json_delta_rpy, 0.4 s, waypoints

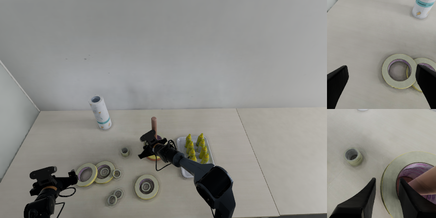R 383 -6 125, 58 41 -70, 58 -82 0, 34. L 204 365 198, 71 26 -66, 31 -95 -4, 99. Camera -92 -54 963, 66 -4 -75, -4 -100 2

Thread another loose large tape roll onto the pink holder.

{"right": {"position": {"x": -14.0, "y": -9.1, "z": 23.7}, "rotation": {"roll": -0.1, "pitch": 0.1, "yaw": 0.1}, "grip": 0.35}, "left": {"position": {"x": 0.0, "y": 0.1, "z": 0.0}, "rotation": {"roll": 0.0, "pitch": 0.0, "yaw": 0.1}, "grip": 1.00}}
